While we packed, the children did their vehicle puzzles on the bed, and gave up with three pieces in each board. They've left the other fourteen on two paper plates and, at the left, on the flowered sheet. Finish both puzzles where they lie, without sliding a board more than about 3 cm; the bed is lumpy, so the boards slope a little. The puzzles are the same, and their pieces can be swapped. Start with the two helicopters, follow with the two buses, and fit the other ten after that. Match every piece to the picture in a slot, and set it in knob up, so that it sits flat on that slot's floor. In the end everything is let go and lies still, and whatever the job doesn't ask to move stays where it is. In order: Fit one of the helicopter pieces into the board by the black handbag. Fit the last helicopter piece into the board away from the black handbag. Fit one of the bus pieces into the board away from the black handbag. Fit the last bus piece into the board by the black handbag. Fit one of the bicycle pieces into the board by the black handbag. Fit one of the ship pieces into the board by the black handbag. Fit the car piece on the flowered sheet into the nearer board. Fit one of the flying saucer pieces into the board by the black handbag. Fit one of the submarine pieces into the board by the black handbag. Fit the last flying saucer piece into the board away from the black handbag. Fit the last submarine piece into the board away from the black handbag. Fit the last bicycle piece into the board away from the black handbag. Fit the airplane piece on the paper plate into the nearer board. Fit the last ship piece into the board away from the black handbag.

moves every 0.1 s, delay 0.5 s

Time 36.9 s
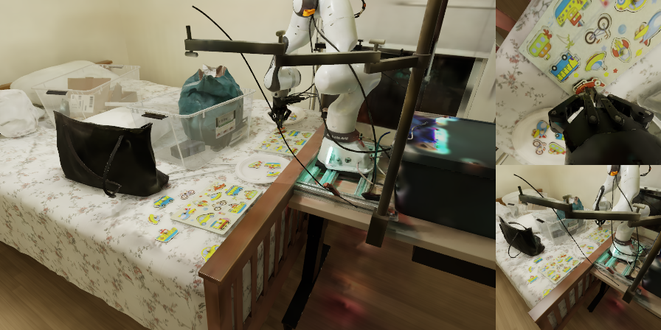C529 R545668657505600495405504470011e570512595

R500504506
R500504506
R500504506
R500505505
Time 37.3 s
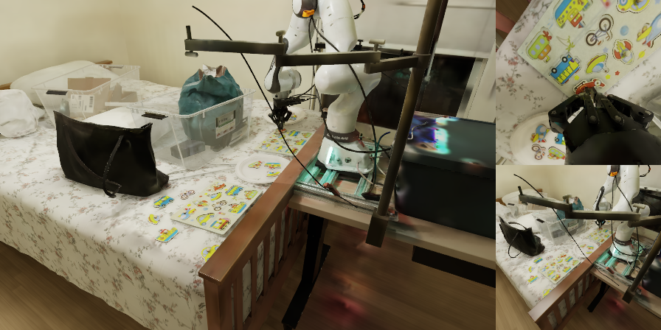C529 R546670656506600494405504470011e570513596

R500505503
R500504502
R500502501
hold
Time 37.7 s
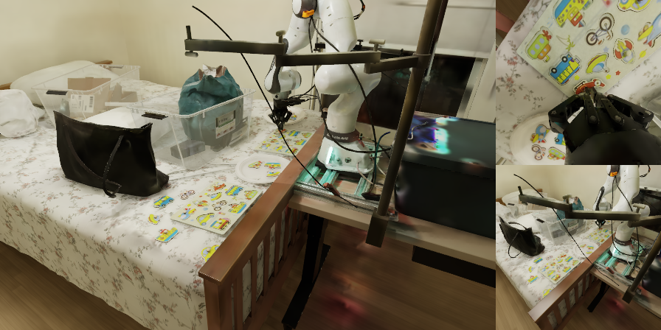C529 R546671657506600495405504470011e570513596

hold
hold
R500500500
R500501499
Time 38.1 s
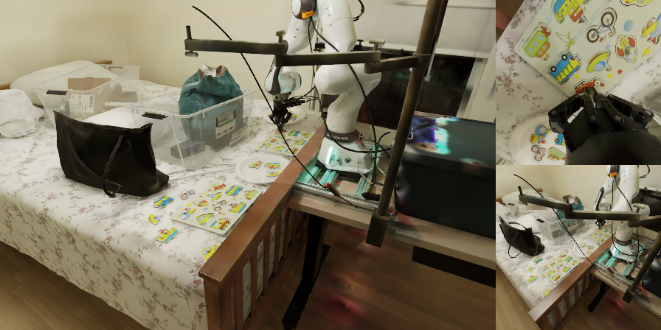C529 R546672657505600496405504470011e570514597

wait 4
R500500500500500500517
R500500500500500500517
R500496500500500500517
R500491500500500500509
R501481502
R501471504
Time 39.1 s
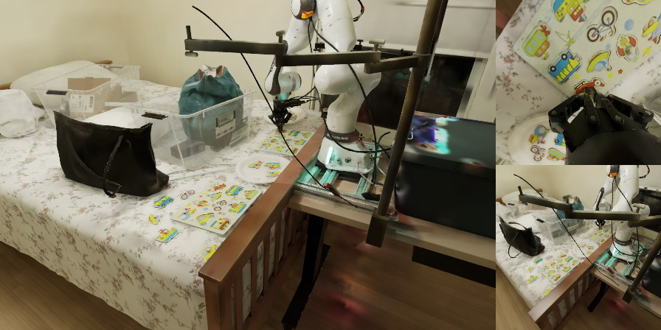C529 R546673658505600496405504470011e569515597

R503464514501500499500
R505461522
R508468539501501499500
R510478554501501499500
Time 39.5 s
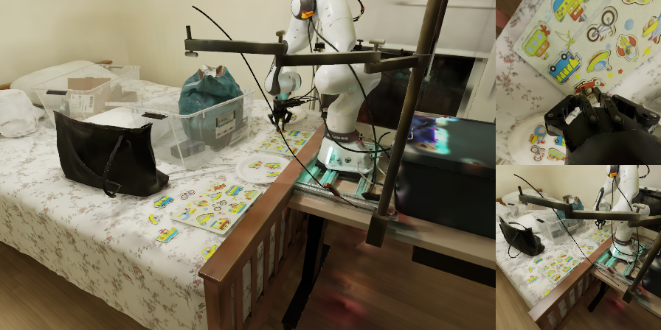C529 R546672658505600496405504470028e570514597

R512488566502502499500
R512497575502502499500
R510505572
R507509567500501500500
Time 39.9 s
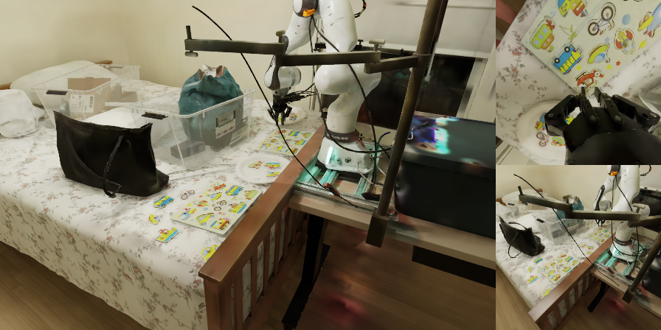C529 R545665664505600499405504470028e571512595

R504510551
R502509537499501500500
R500506521
R499503511
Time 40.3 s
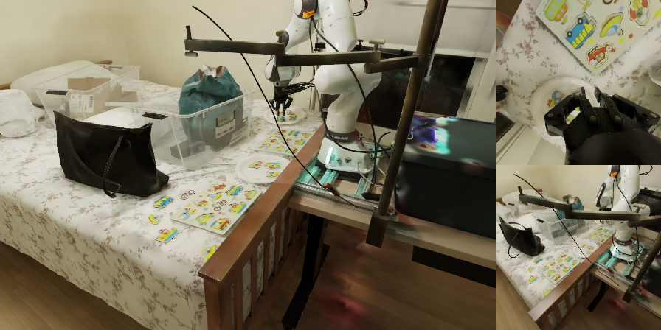C529 R548659683505600504404506471028e572515598

R499501504
hold
hold
R501498499
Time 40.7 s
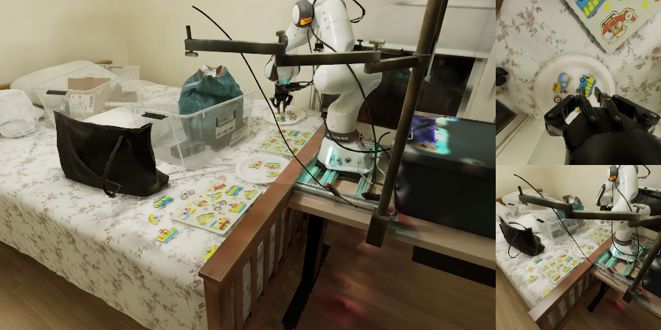C529 R550661698506600507404507472028e572523605

hold
hold
hold
hold
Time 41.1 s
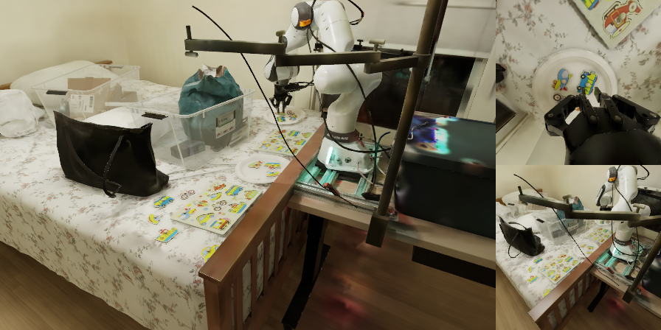C529 R550662700506600507404507472028e572525606

R499501499
hold
hold
hold
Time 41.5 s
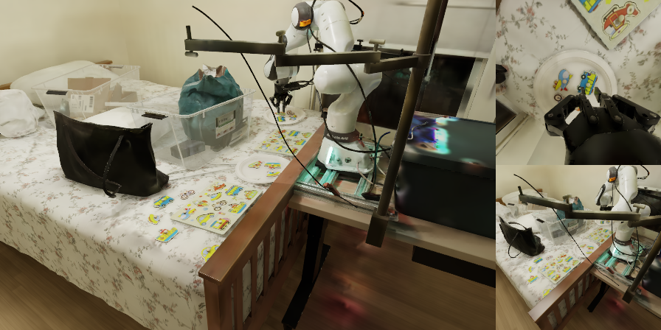C529 R550661700506600505404507472028e572525606

hold
hold
R500504500
R500508500
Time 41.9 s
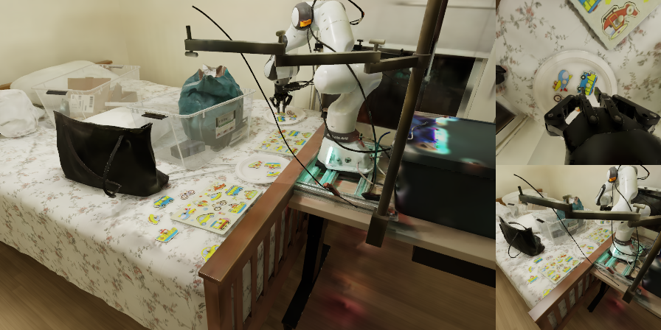C529 R550662700506600504404506472028e572525607

R501513500
R500517501
R500518503
R499518504
R499516506
R499514506
R499510506503500500500
R499508506503500500500
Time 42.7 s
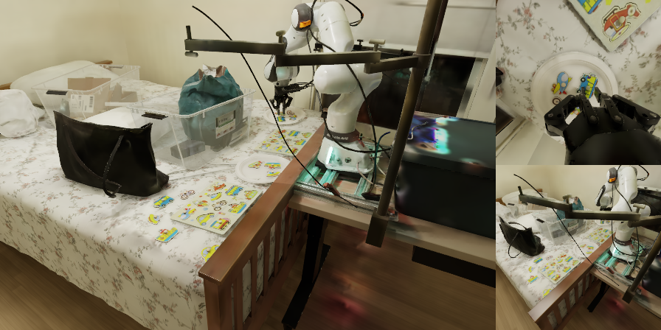C529 R550665698506600503404506472028e572526608

R499505505503500500500
R499503505
R499501505
R499501505
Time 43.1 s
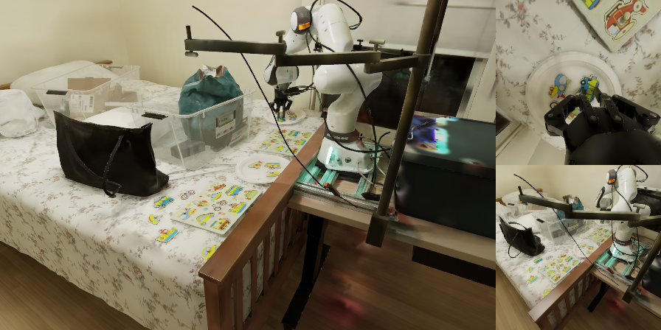C529 R550669698506600502404506472028e571529609

R499501505
R499501504
R500501503
R501501501
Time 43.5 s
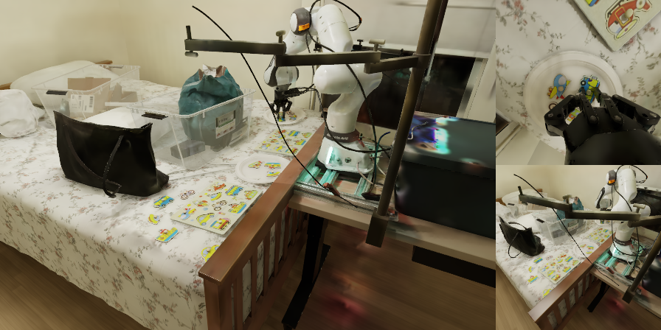C529 R550671699506600502404506472028e571530610

R501501500
hold
hold
hold
hold
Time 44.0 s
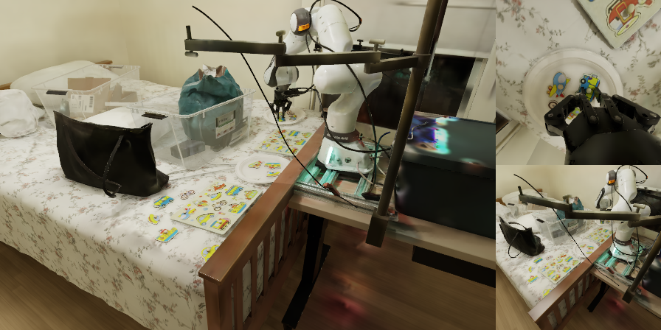C529 R550671700505600504404506472028e571530610

hold
hold
hold
hold
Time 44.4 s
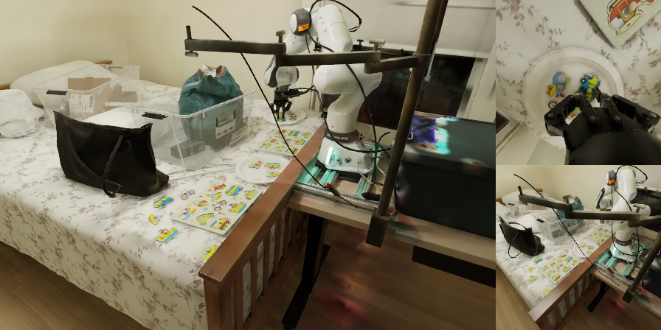C529 R550671700505600505404506472028e571531610

hold
hold
hold
hold
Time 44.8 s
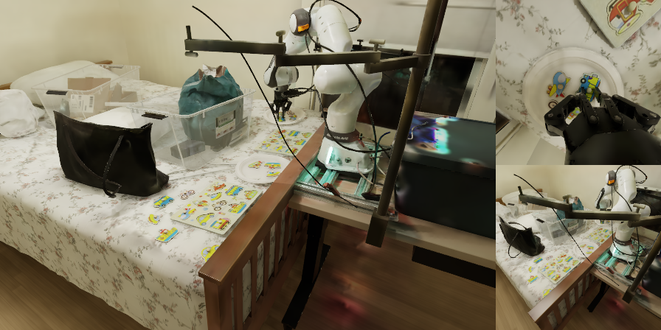C529 R550671700506600505404507472028e571531610

hold
R501497500
R501496499
R501496499
R501496499
R500496499
R500496499
R500497499
R501498498
R501499498
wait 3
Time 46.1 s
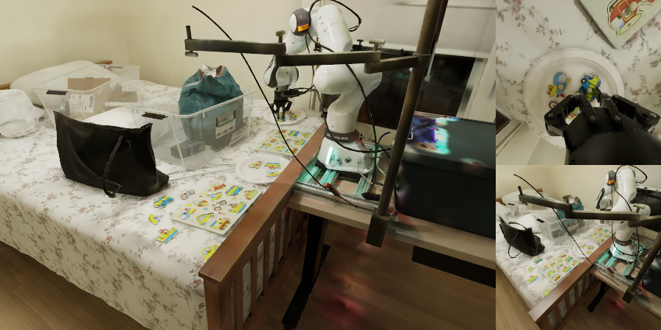C529 R550671700506600505404507472028e571530610

hold
R500500501500500500472
R500499501500500500472
R500499501500500501474
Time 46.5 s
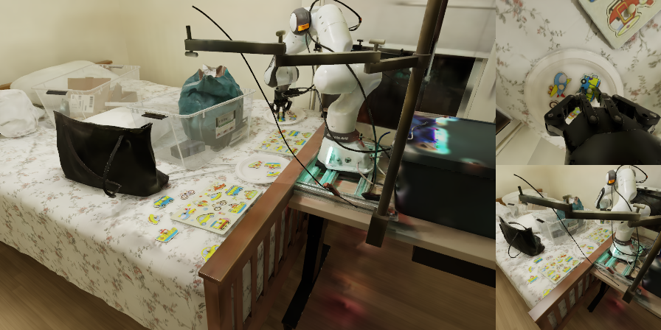C529 R550670699506600505404507472028e571530609

R500499501500500501483
R500496500500500501490
R500493500500500500490
R499485499500500500490
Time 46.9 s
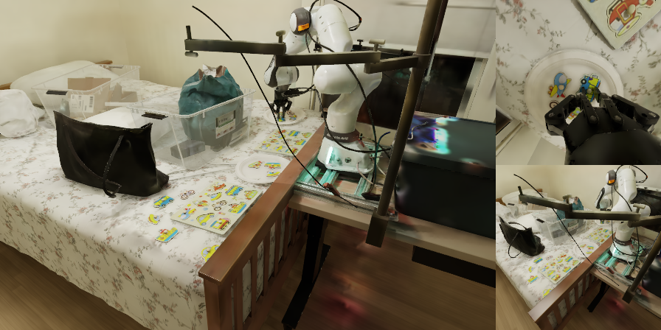C529 R550670699506600505404507472021e571530609

R500478498
R502475490499502500490
R504474483498504500490
R508480465497508500490
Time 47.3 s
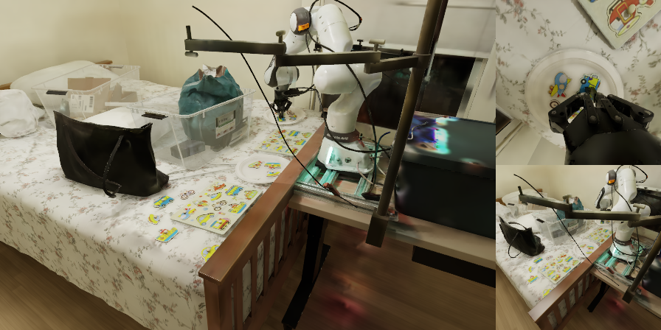C529 R550670700506600505404507472011e571529609

R512486451497512500490
R516492432496517500490
R518495421497521500490
R518496413498523500490
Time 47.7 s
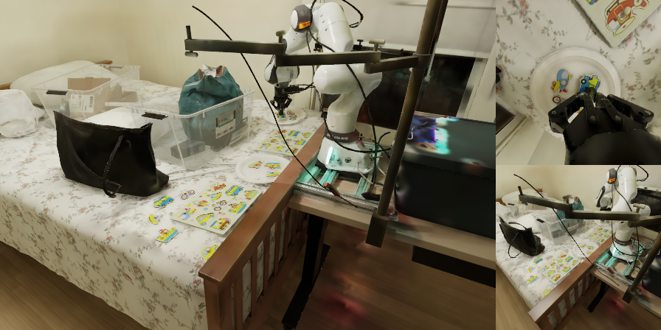C529 R550665700506600507404507473011e571526607

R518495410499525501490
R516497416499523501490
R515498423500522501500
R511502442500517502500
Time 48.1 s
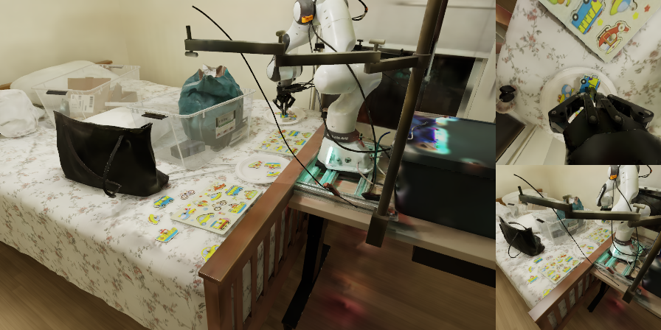C529 R554661688507600503401507485011e573518601

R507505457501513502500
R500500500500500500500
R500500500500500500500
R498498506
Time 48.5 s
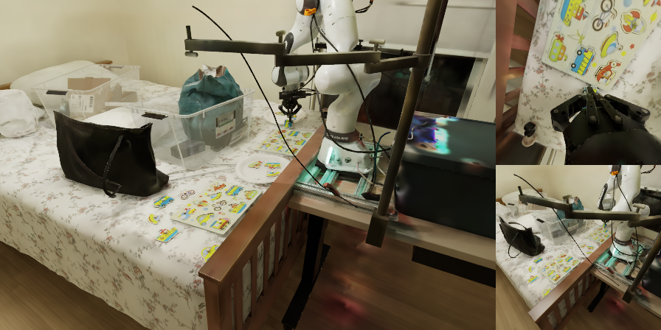C529 R560663663508600498401509507000e573509592

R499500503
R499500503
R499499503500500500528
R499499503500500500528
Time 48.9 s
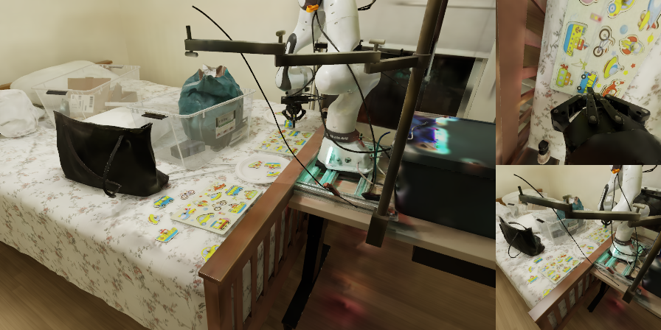C529 R563664651508600497402508516000e574505588

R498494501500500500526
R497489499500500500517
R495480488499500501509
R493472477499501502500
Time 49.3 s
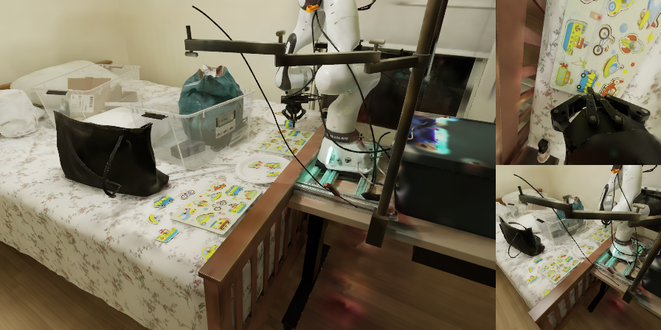C529 R563664651508600497402508516002e574505588

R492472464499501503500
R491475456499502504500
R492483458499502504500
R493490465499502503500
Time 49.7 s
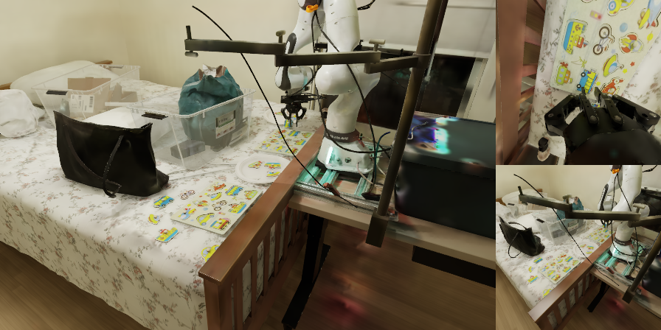C529 R563663652508600498402508516028e574505586

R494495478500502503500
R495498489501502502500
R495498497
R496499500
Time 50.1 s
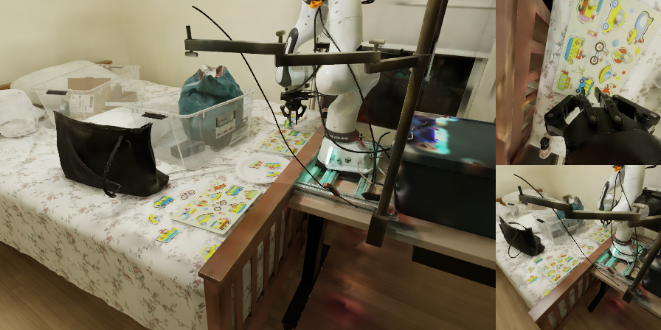C529 R561657643506600497401507515029e576500580

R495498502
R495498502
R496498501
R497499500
